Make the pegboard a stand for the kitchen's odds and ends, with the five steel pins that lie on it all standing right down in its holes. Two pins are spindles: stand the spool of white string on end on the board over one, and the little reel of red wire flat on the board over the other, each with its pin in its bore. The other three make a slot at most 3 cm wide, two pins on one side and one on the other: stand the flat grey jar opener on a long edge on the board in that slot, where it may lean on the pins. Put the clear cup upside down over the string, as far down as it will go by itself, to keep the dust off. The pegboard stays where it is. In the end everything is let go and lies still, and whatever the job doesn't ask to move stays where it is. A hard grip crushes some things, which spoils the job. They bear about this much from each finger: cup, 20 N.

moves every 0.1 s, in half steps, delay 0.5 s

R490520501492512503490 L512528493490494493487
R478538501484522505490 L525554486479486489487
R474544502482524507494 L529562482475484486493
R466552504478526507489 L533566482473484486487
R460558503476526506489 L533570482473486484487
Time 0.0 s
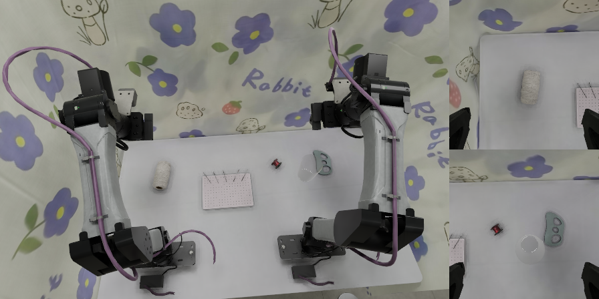C559 R568649362496589546600502506090 L434650354497588548600501503090

R452560503475522508494 L535572482473488484493
R448564501473522508489 L537574482471488484486
R448564501473522508489 L539572484473488484486
R444564500473520508494 L541572487475490484493
R444566500473520508489 L543572489475490482487
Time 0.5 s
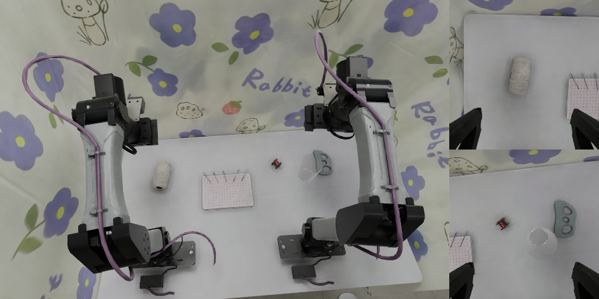C559 R561658362496593536600505497070 L440660352502594535599494509065

R442566498471520508490 L547572491475490482487
R442564498471520508495 L547570491475490482493
R440566496471518508489 L547572489473490482487
R438568494469518510489 L547572487473488480487
R438566490469518510494 L547570487473490482493
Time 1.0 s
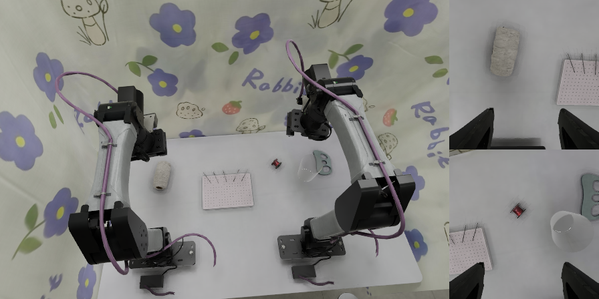C559 R550671363494598518599508487054 L446675348508598517598489515046

R437566490467518512489 L549572483473490480486
R435566488467518510489 L551572483473490480486
R437562488467518510495 L547570481473490482493
R435562488465518510485 L540562476473492486500
R435560488465518510485 L532554472473494488500
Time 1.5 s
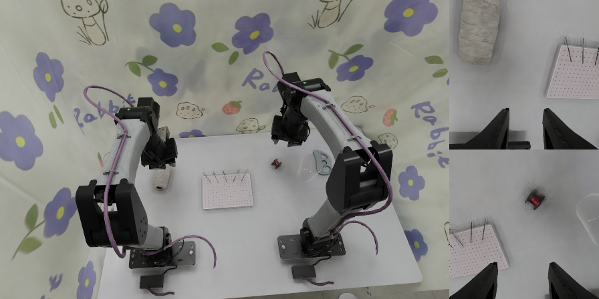C559 R540684364492600502597508477038 L454690345517599499596484522026

R438554492469516510492 L526544470474496492500
R438552494469516510500 L520528473480498495500
R440546494471514510500 L513514481486498495500
R446542495473514508500 L509504485490498495500
R460524492480510507500 L507502484492498496500
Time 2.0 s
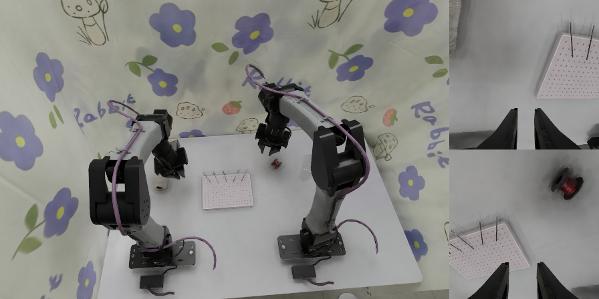C559 R529699363488598482594506467013 L461703342525596485594480528013

R469518490482508505500 L507502484490498497500
R475516490484506505500 L507502484490498497500
R475520490482506503500 L505502484492498498500
R479520489482504503500 L505500484492498498500
R481514489484504501500 L503500486
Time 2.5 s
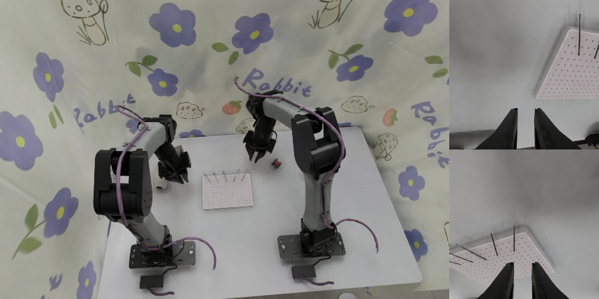C559 R520711363482593469591504460013 L462706341526595480594480529013

R487510489486504501500 L501498492
R491510487486502501500 L500500496
R493512488486502499500
R495514488486502499500
R497508490488502499500
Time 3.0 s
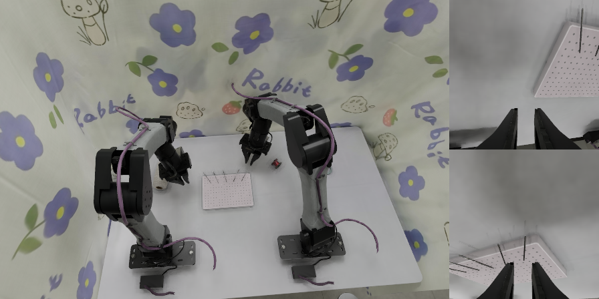C559 R517715363480591464590503457013 L463707340528593478593480531013

R495502490490502499500
R495496490490502501500
R495496490492502501500
R497496490492502501500
R497496488490502499500
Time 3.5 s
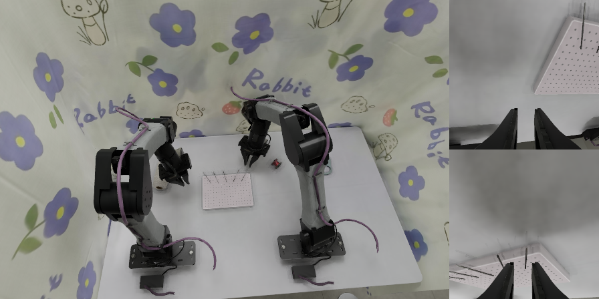C559 R517719363480590461590501456013 L463707339528593477593480531013

R497496488490502499500
R499496488492500499500
R501496488494500498500
R503496490
R500498494
hold
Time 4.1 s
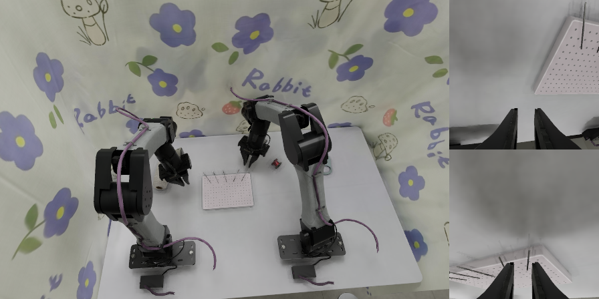C559 R516719363479589460590501456013 L463707339528593477593480531013

hold
hold
hold
hold
hold
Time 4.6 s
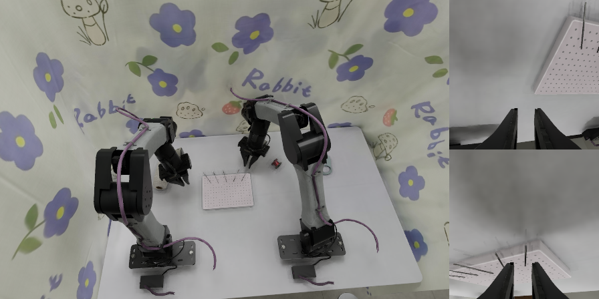C559 R516718362480588458590499455013 L463707339528593477593480531013

R500508504
R500514506504500502500
R500522506
R502528504
R502526500
R504526498
R502528500
R504526500
R504526494498502500500
R506526492
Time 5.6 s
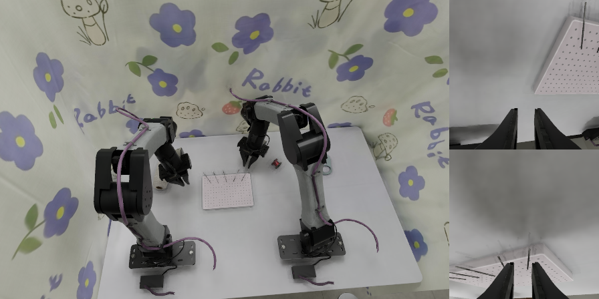C559 R516720362479589459590500456013 L463707339528593477593480531013

R506522492
R504518496
R504514498
R504512500
R504512498
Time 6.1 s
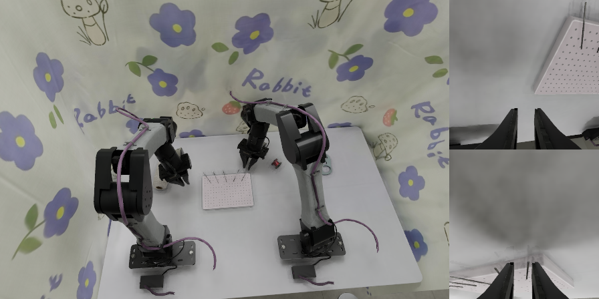C559 R516722362479589459590500456013 L463707339528593477593480531013

R504512498
R504510498
R502506500
hold
hold
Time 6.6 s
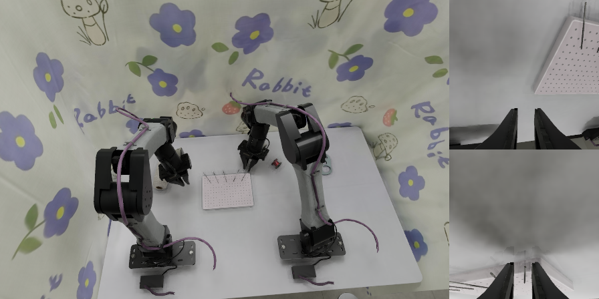C559 R516723361479589459590500455013 L463707339528593477593480531013

hold
hold
hold
R500500500498500500495
R500500500498500500495
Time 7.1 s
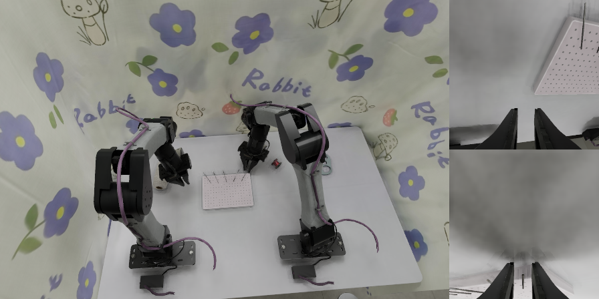C559 R516724361479589459590500455013 L463707339528593477593480531013

R500500500498500500495
R500498502500500500495
R500496502
R500496502
R500496502
R500496502
R498486504506496502500
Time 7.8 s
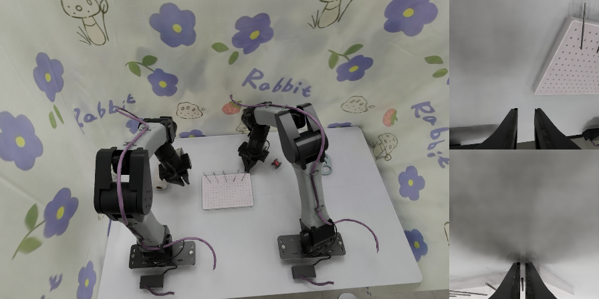C559 R516725361479588458589500455001 L463707339528593477593480531013

R498474506510490503500
R493466510520484507500
R491458515529476510500
R489454517541470513500
R487458517547464513500
R483464515549462513500
R483466519553460513500
R483466519553460513500
R481464521555460513500
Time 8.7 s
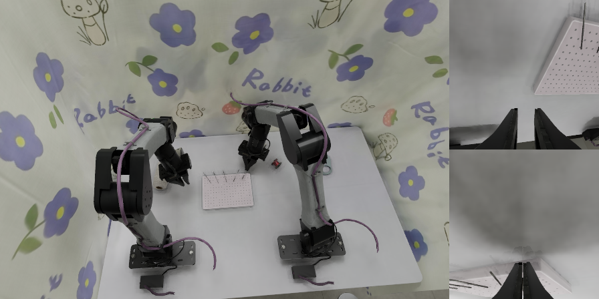C559 R516721362478590463592506461001 L463707339528593477593480531013

R477462523555462515500
R473462520555462515500
R465462514557464516500
R457462509557464516500
R450460499557466516500
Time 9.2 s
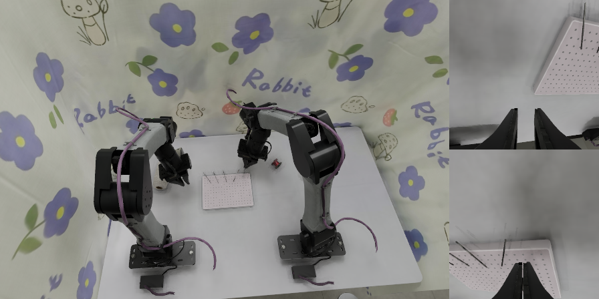C559 R514715361476595481596521484001 L463707339528593477593480531013

R444458496559466516500
R440458492559466518500
R438456492559468518500
R438456492559468520500
R436454492559468520500
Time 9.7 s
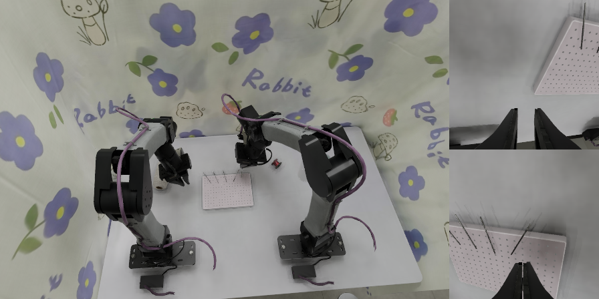C559 R509710357470596498595530510001 L463707339528593477593480531013

R435452490561468520500
R433448490561470522500
R431446490561470524500
R432442492561470524500
R430442492561470526500
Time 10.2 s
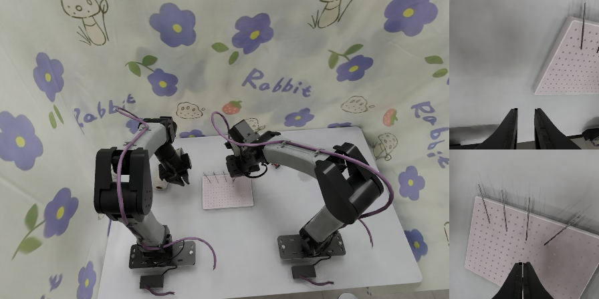C559 R500706348461591514587531538001 L463707339528593477593480531013

R431440488560470528500
R433444490560472530500
R435446490560472534500
R442454494558474536500
R448460497558474538500
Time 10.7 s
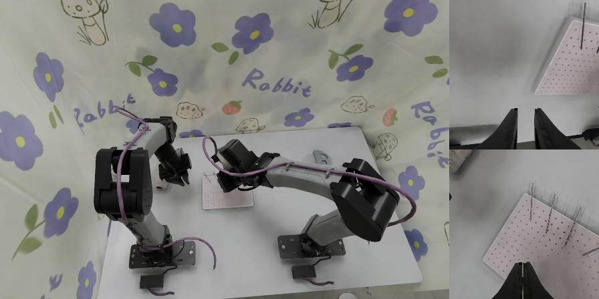C559 R490702339450582526573524564001 L463707339528593477593480531013

R458470499554476537500
R462476500550478535500
R466468506540484531500
R470468506532488526500
R474464506528492526500
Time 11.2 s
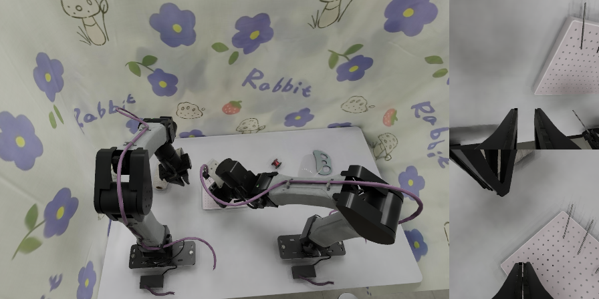C559 R483704332437570532556513582001 L463707339528593477593480531013

R480476501525492522500
R486480499519494517500
R486474503517496515500
R486472503515498515500
R488478501513498513500
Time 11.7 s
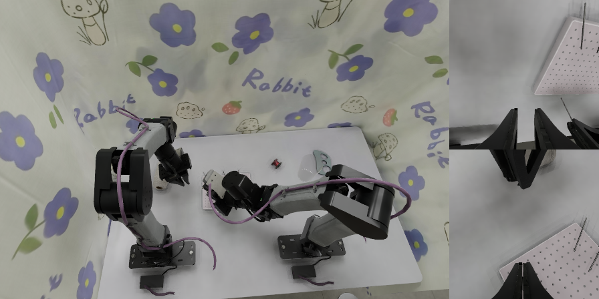C559 R482708330428561534546504589001 L463707339528593477593480531013

R494486500511498511500
R496488502509500509500
R494482502511500511500
R490476503511500513500
R490476505511500513500
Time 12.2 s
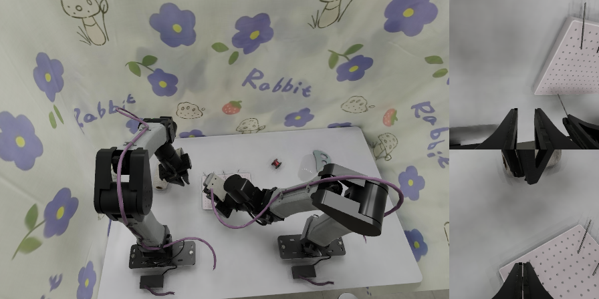C559 R482710329427560534544502590001 L463707339528593477593480531013

R488474507511500513500
R488472507511500513500
R488472507511500513500
R488474507511500513500
R488474507509500513500
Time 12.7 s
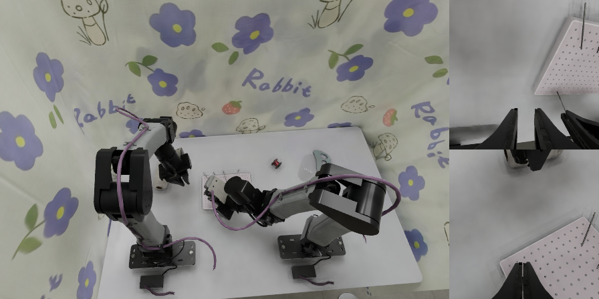C559 R483712328428561533543502590001 L463707339528593477593480531013

R490478505507500510500
R492484503506500506500
R496490502
R500496500
hold
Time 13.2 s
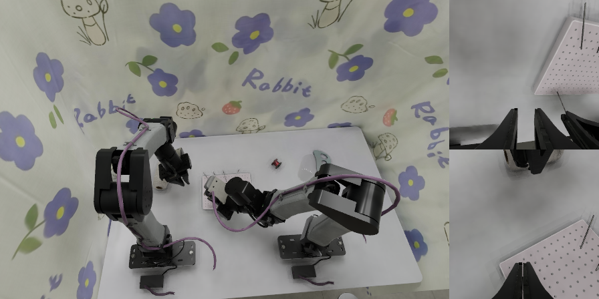C559 R482711328427558535543500590001 L463707339528593477593480531013

hold
R500500500
R500504500
R500508500
R502510500
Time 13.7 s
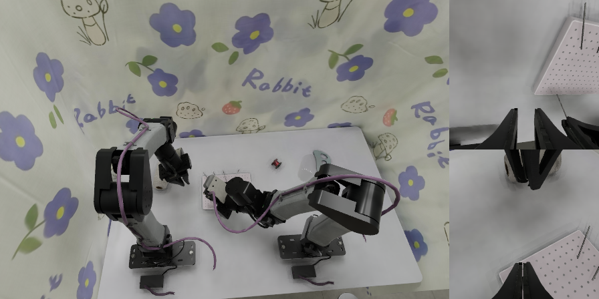C559 R481709329425555536543499590001 L463707339528593477593480531013

R502514500500498498500
R502518500
R502516500
R502514500
R502510500
R502512498
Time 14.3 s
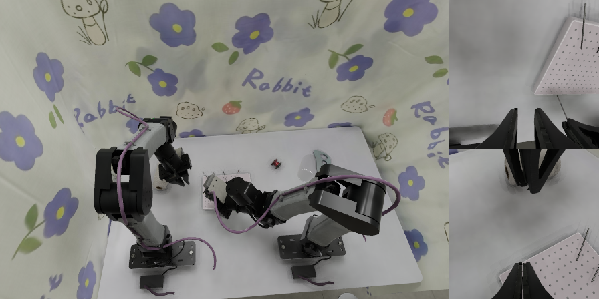C559 R481709329424554537543498590001 L463707339528593477593480531013

R502512498
R502512500
R502508500
hold
hold
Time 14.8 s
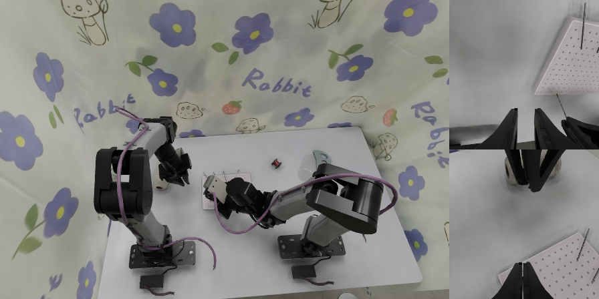C559 R481709329424554537542498591001 L463707339528593477593480531013

hold
hold
R500502500502500500500
R500504500
R500506500
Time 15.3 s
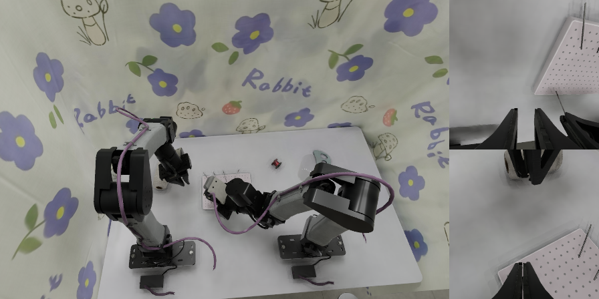C559 R481711329425555536542498591001 L463707339528593477593480531013

R500504502
R498502502
hold
R500502502
R500504502
R500504502
R500504502
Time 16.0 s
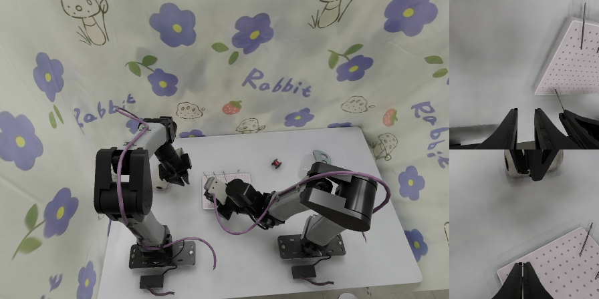C559 R481712329425555536542498591001 L463707339528593477593480531013

R500506502
R502508500
R502508500
R502504500
hold
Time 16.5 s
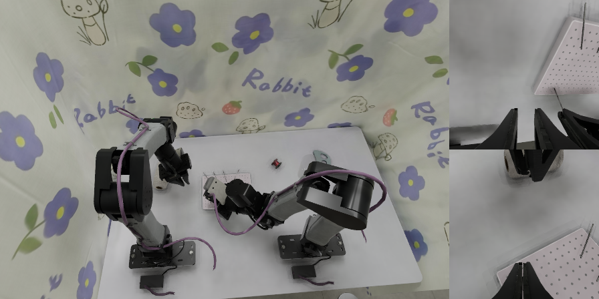C559 R481712329425555537542498591001 L463707339528593477593480531013

hold
R498496502504500504500
R496490504505498508500
R496490502505498510500
R496490502505500512500
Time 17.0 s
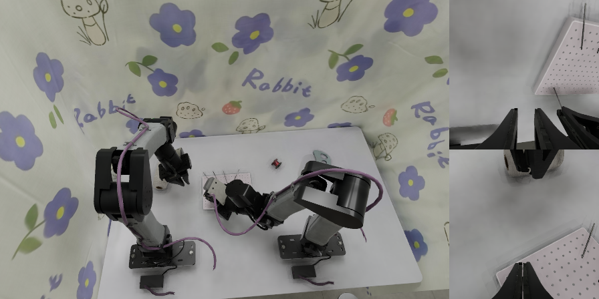C559 R481713329425555537542498591001 L463707339528593477593480531013

R498494502503500510500
R500496502503500510500
R500496502501500508500
R500500500
R500500500500500504513
R500502500498500502513
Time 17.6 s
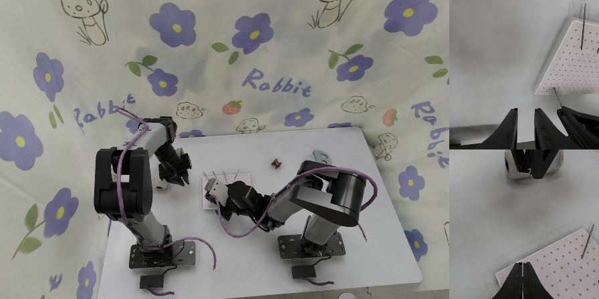C559 R482713329423551537542497591001 L463707339528593477593480531013

R500500500498500500509
R500500500
R504502498496500498500
R506502496494500494500
R514500495489504487500
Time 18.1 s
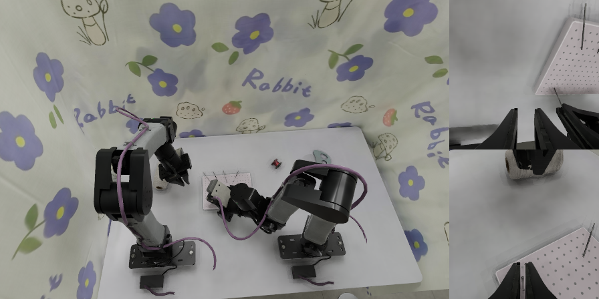C559 R482714329422549538542497591012 L463707339528593477593480531013

R518496495483508483500
R520488497475516480500
R522486497467524478500
R522480499461530478500
R524476496457534477500
R522478497455534479500
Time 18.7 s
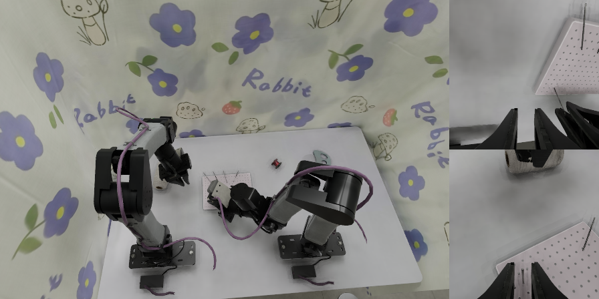C559 R484714328424553537542498591012 L463707339528593477593480531013

R522478497455534479500
R526488506455534481500
R529492512457534481500
R535500520457534483500
R537508520455534483500
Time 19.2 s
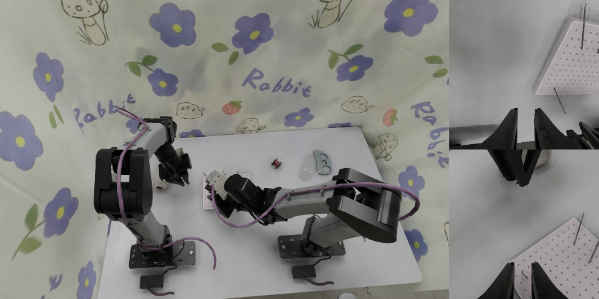C559 R484705329432564536554511583012 L463707339528593477593480531013

R537516520453532481500
R539520516451532481500
R537516516451530483500
R537514514451530483500
R535512514451530483500
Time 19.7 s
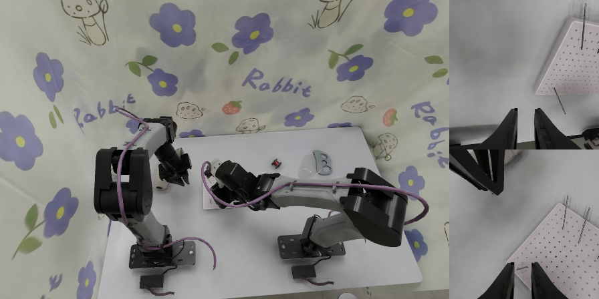C559 R486702333444577532571523567012 L463707339528593477593480531013

R535512512453530483500
R537510512453532483500
R537510510451532481500
R537510510451532481500
R538510508451530481500
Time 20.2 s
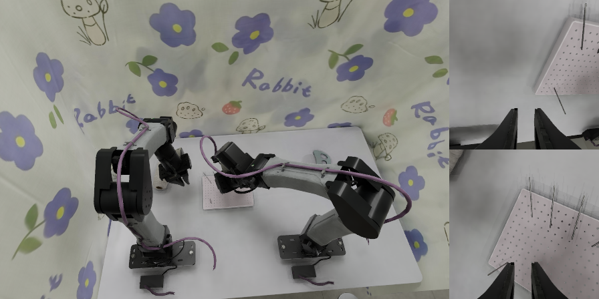C559 R492705341458588521585530544012 L463707339528593477593480531013

R542508505449532481500
R542508505449532481500
R540506503449532481500
R540504501447532481500
R538504500447532481500
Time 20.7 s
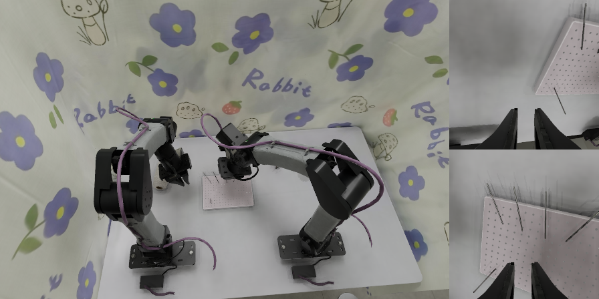C559 R497708348469595506594530518012 L463707339528593477593480531013

R540502499445532481500
R538504494447532481500
R535502492447532481500
R527496480457524485500
R519498477461522486500
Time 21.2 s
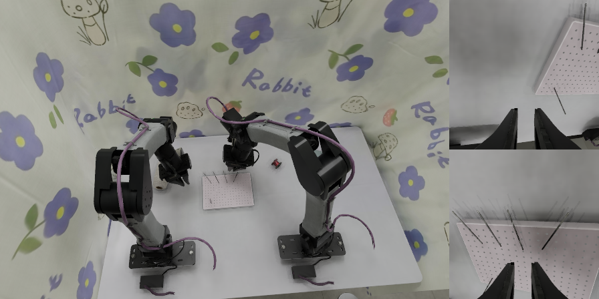C559 R502711356476596488597523493012 L463707339528593477593480531013

R518498475463522486500
R513502481465522488500
R511502479469518488500
R513500479473514490500
R511498481475512490500
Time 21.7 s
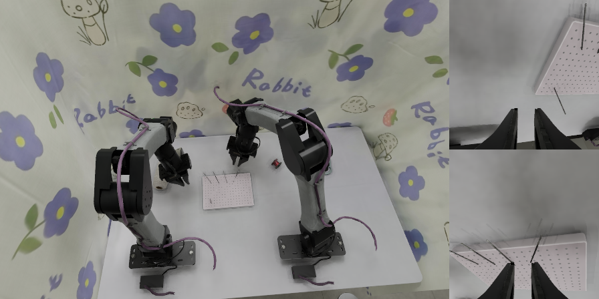C559 R506714362480594472595513473012 L463707339528593477593480531013

R509500483476510493500
R509498481478510493500
R509494477480508493500
R509488477482506493500
R509486477482506493500
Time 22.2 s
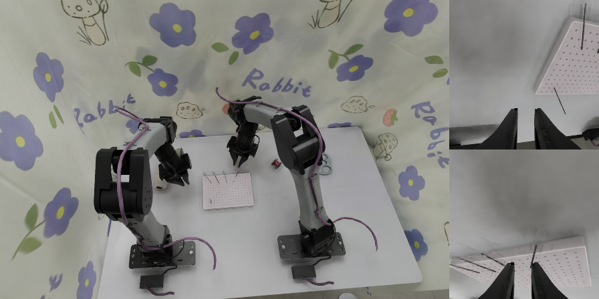C559 R506718363480591465593507465012 L463707339528593477593480531013

R509486477482504493500
R510488475482504493500
R510488475484504493500
R509490477486504495500
R509492483490502495500
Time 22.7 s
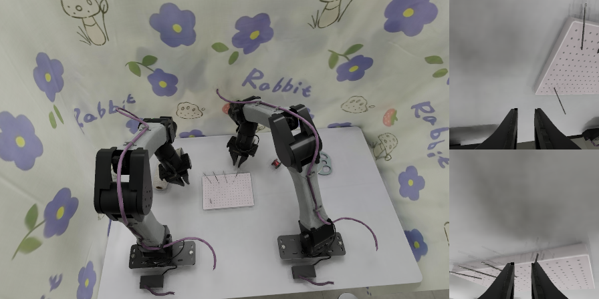C559 R506719364480591463593506463012 L463707339528593477593480531013

R505496490494500498500
R502498496
hold
hold
hold
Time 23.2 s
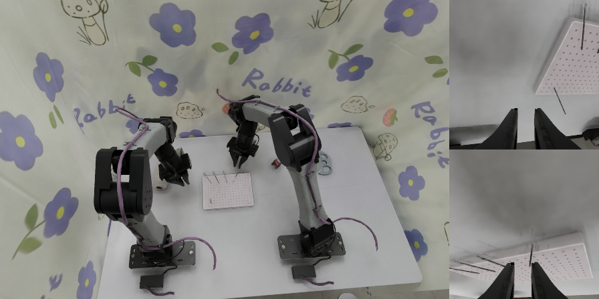C559 R507718361481589458592501461012 L463707339528593477593480531013

hold
R500510504
R498518506504500502500
R499524508
R499526508
R502524502
R504526500
R502524500
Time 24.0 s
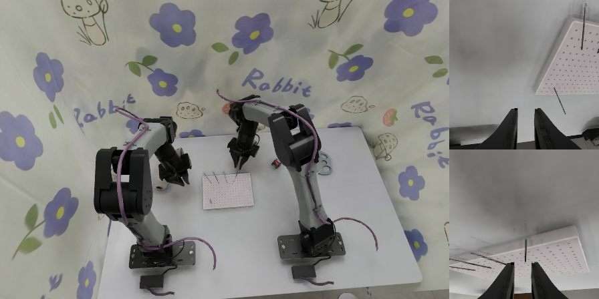C559 R507718360482588456592499461012 L463707339528593477593480531013

R502524500
R504524496
R506524492498500500500
R506520494
R504516498
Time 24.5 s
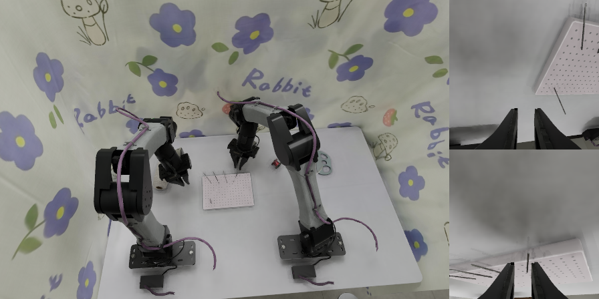C559 R507721361481588457592500460012 L463707339528593477593480531013

R502512498
R502510498
R502508498
R502508498
R500506498
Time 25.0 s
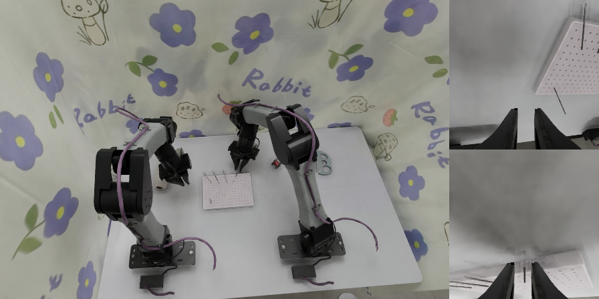C559 R508723361481588456592499460012 L463707339528593477593480531013

R500504500
hold
hold
hold
hold
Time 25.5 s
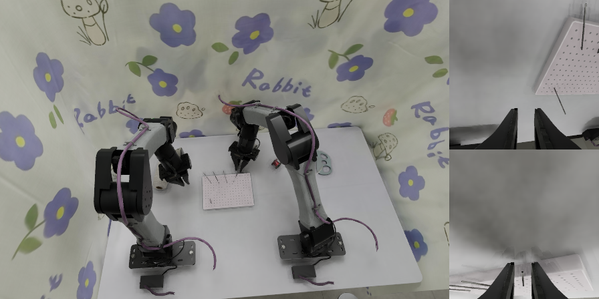C559 R508724361481588456591499460012 L463707339528593477593480531013

R500500498500500500495
R500500498500500500495
R500500498500500500495
R500498500500500500495
hold
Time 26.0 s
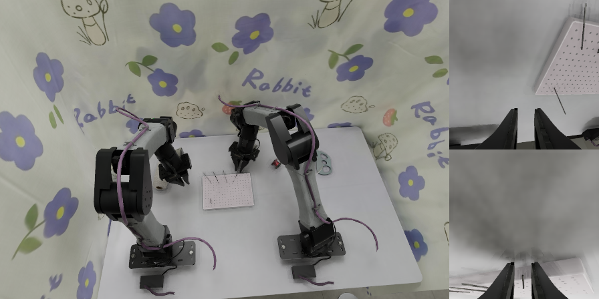C559 R508724361481588457592500460012 L463707339528593477593480531013

hold
hold
hold
R498488502506496500505
R498478506512492503500
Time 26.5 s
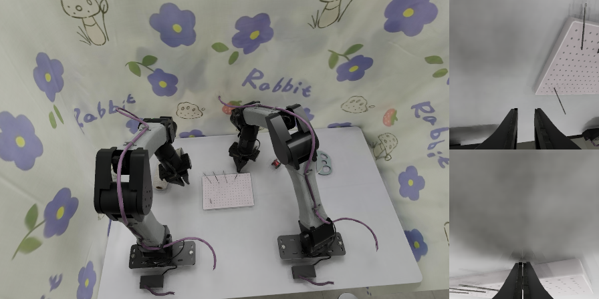C559 R508725360481588456592500460000 L463707339528593477593480531013

R495468510522486505500
R493460518532482508500
R489452521544474509500
R482452525551470511500
R481454523555468511500
R482456525555468511500
R480456527557468512500
R480454529557468512500
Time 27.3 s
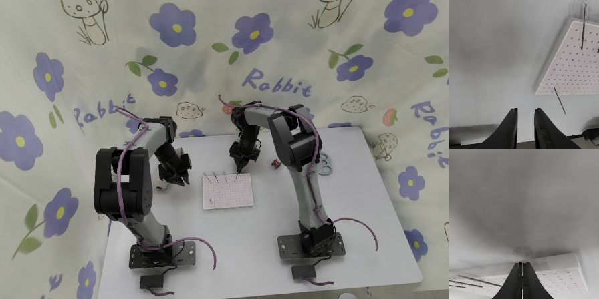C559 R508722360481591462594506466000 L463707339528593477593480531013

R476454527557468512500
R472452526559468512500
R468454524559468512500
R465452522559470514500
R463452520559470514500
